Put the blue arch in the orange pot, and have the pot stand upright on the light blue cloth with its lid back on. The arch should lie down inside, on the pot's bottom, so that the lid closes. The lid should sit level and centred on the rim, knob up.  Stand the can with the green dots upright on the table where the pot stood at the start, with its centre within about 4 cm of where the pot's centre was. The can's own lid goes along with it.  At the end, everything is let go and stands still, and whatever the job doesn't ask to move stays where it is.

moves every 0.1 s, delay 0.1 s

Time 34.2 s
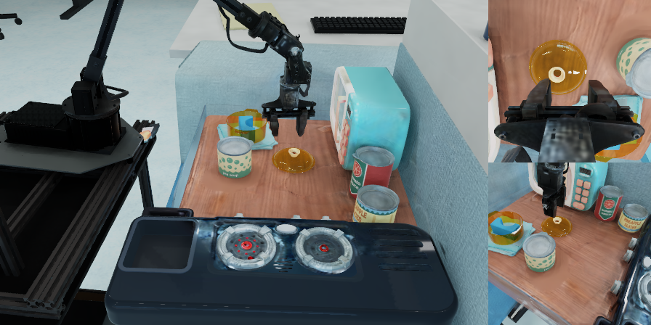C535 R527615438500600500400500492042

R513510501499499499500
R510509501
R506508501
R502508500
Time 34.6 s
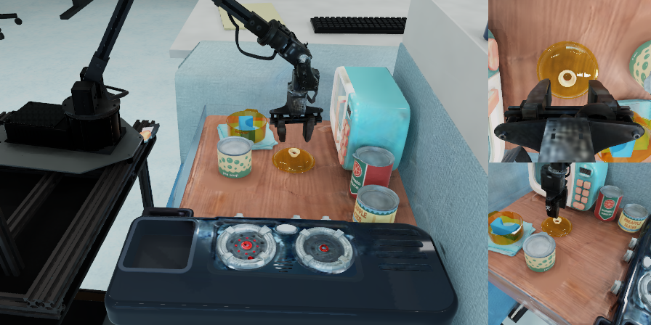C535 R530619438499600500400499492042

R500507500
R499506499499499501500
R500506499
R500506500
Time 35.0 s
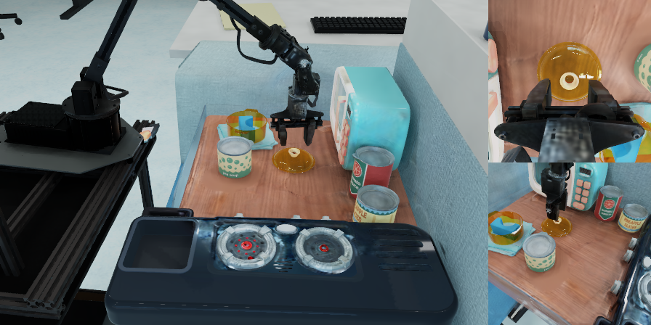C535 R531621438499600500400499491042

R501505501500501500500
R501503501
hold
hold
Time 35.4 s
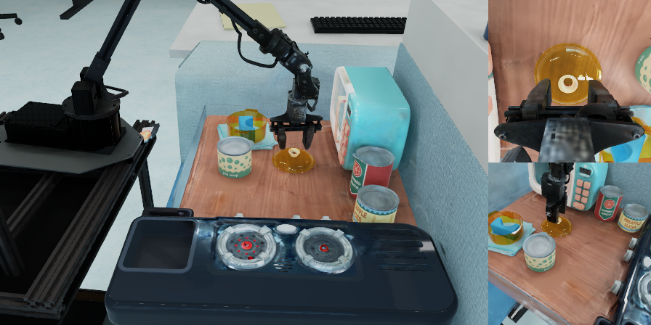C535 R531623438498600500400498491042

hold
R501504500500499499500
R501507500
R500507500
R499507500
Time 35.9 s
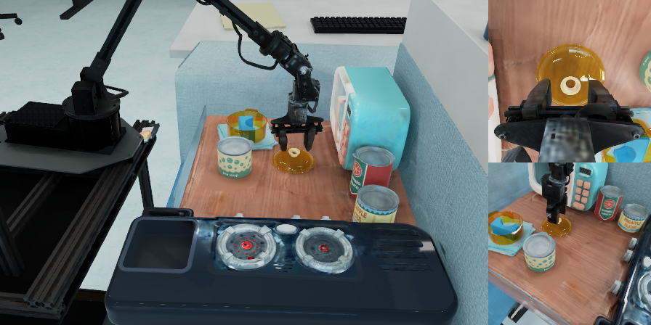C535 R531624438500600500400500491042

R499508500
R499508500
R498506500
R498505500
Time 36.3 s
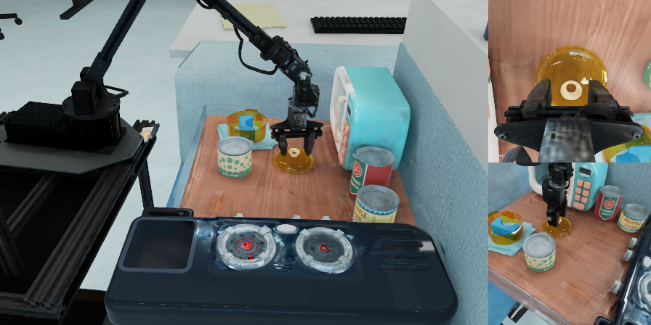C535 R531627438500600500400500491042

R499504500
R499504500500498501460
R498502500500499501460
R499501501500500500471
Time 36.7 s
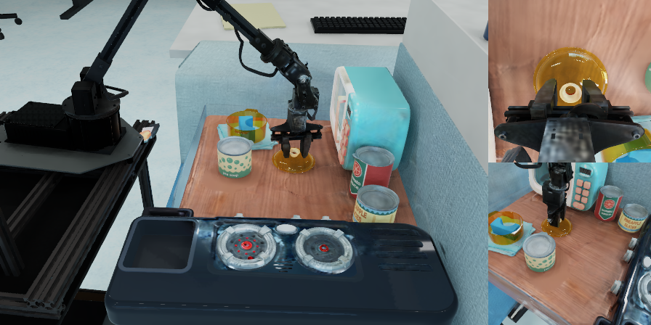C535 R531628438500600500400500491026

R499501501500500500478
R499501501500499501478
R500500500500499500478
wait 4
R502491496499501500490
R504480492499501499490
R498469500
R492459509500500499490
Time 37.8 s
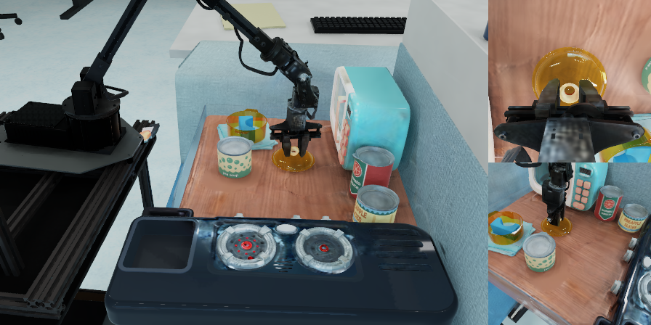C535 R531625438499600500400499490023

R482460519
R474466526
R472478528
R474487527499499497490
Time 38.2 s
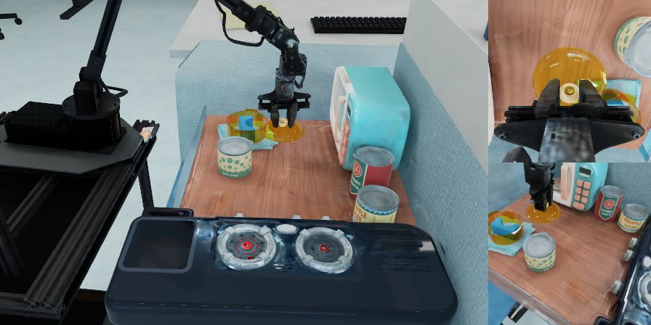C535 R523613446499600501400499491023

R475493525500499497490
R477494523
R481494520
R484495517
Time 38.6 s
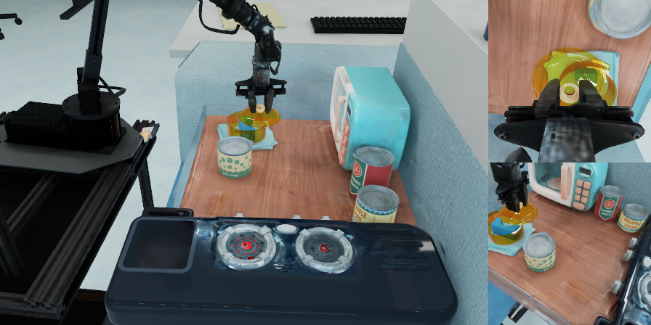C535 R513612455499600500400499491023

R490496511
R493498508
R494499506
R496498504
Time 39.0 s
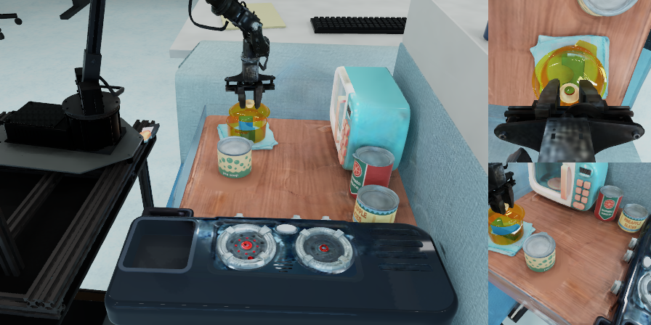C535 R508612460499600500400499490023

R499500501
R501503499499501499490
R501505499
R501505499
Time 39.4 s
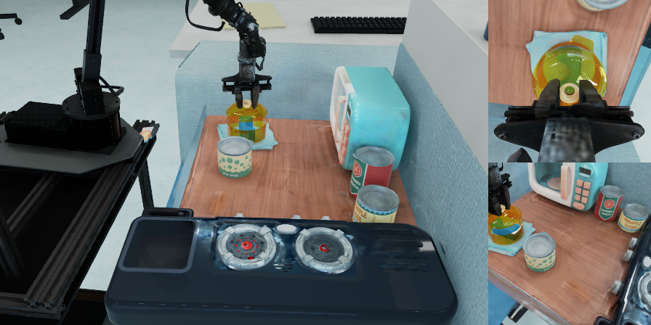C535 R507613461500600500400500490023

R500506498
R501505498
R501504498
R501502498
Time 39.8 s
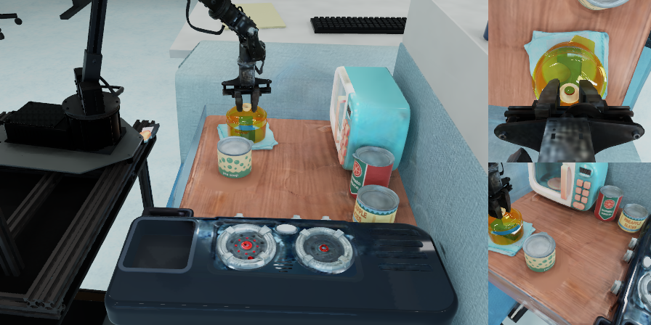C535 R507615461500600500400500490023

R501501498
R501500498
R501499498
R502499498
R502500498
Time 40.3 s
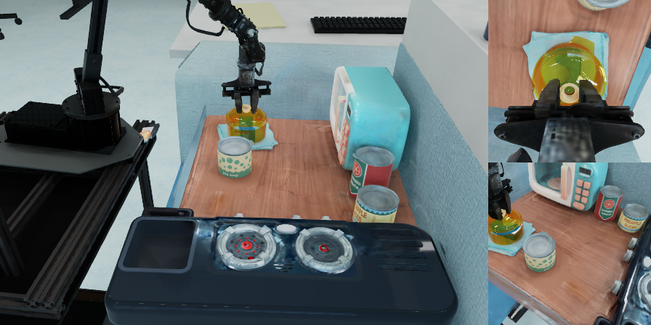C535 R507615461500600500400500490023

hold
hold
R500501499500500501490
R499503499
R499505500
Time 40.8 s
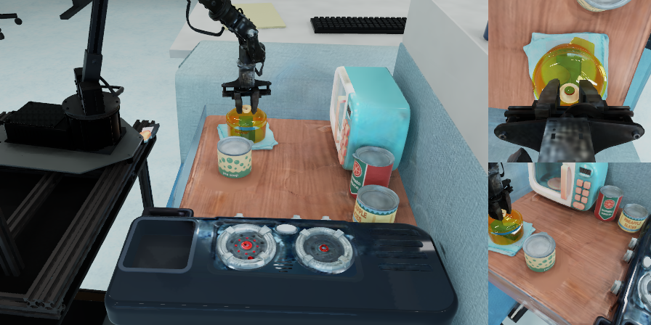C535 R507616461500600499400499490023

R499505502501501501490
R499505501
R500504500
R500503501
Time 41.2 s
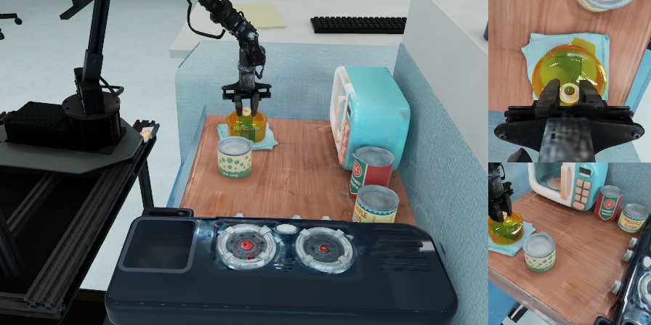C535 R507617461499600499400499490023

R499502501
hold
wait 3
R500501500501500500515
R500501500500501500515
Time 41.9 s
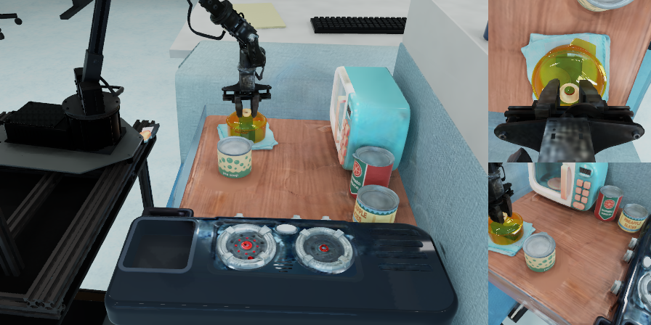C535 R507618461499600499400499491023

R499501500500500500513
hold
hold
hold
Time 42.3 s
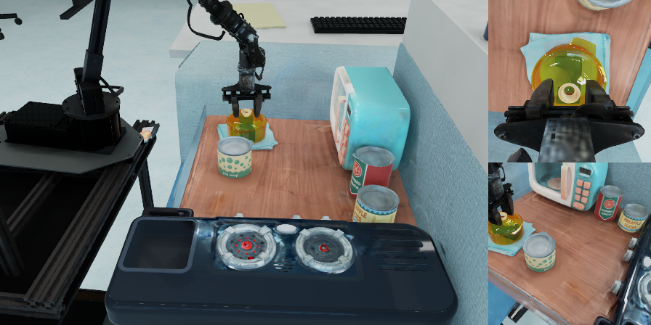C535 R507618461499600500400499491036

hold
R502492501
R503485501501500499500
R505476498500501498500
R506469495
R506466497500500497500
R505465499500500497500
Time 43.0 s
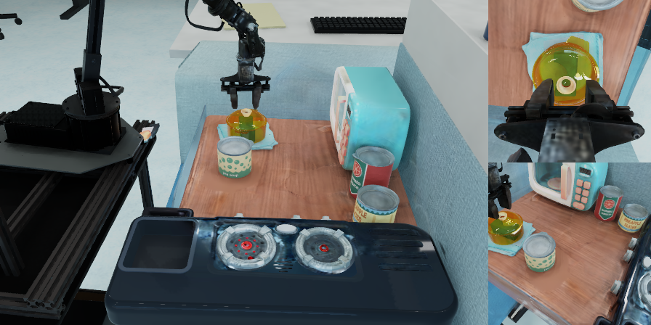C535 R506611461498600499400498491036

R505473500
R505481500500500497500
R504489499
R504492499
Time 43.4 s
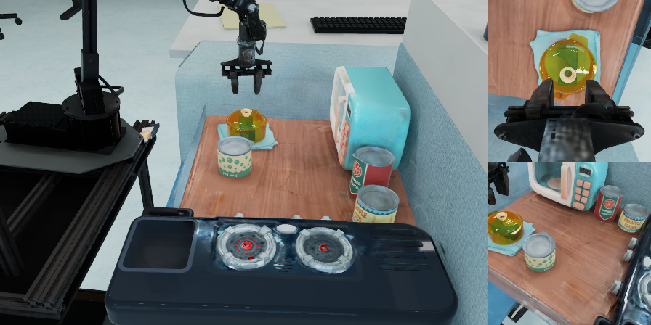C535 R507604461499600500400499491036

R504494499
R503494499
R503494499
R503494499
R503496499
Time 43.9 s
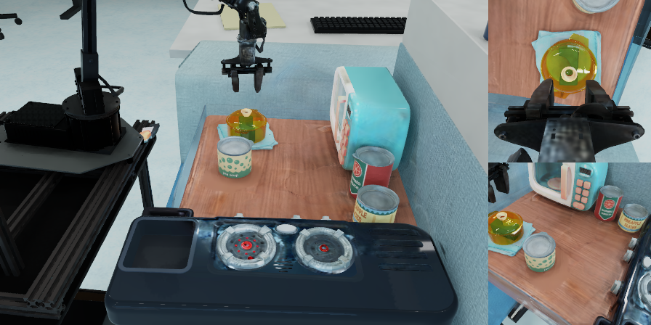C535 R507603461500600499400500491036

R501498499
hold
hold
hold
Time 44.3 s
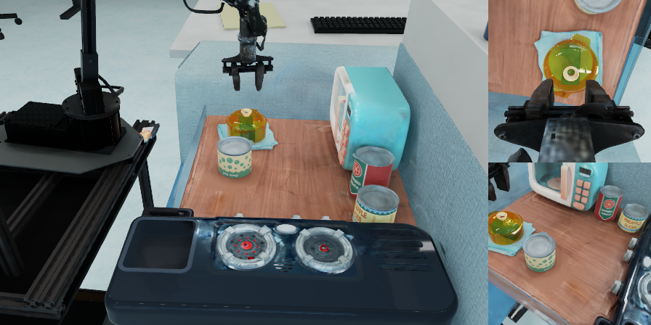C535 R508602461501600499400501491036

hold
hold
hold
hold
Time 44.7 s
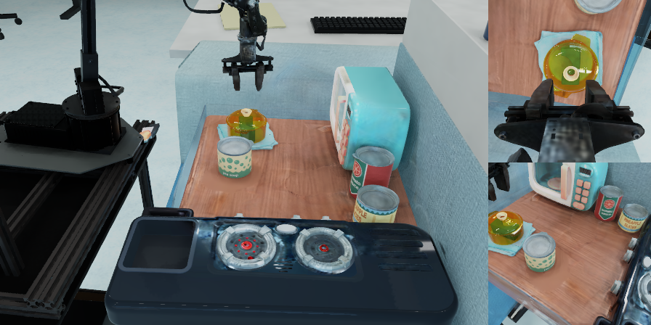C535 R508602461501600499400501491036

hold
hold
hold
hold
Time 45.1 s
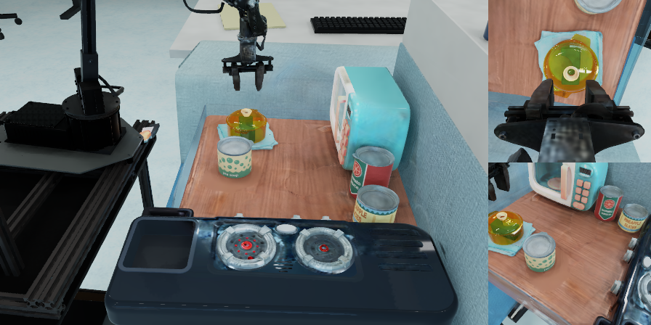C535 R508602461501600499400501491036

hold
hold
hold
hold
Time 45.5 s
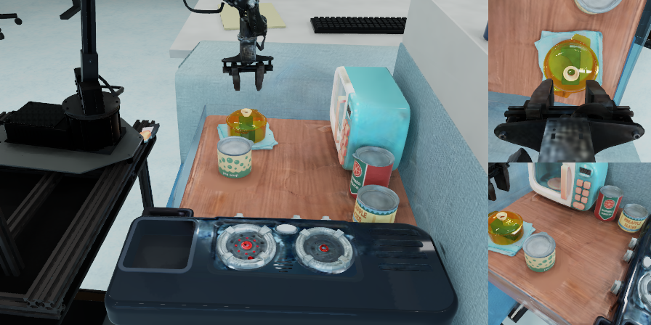C535 R508602461501600499400501491036

done
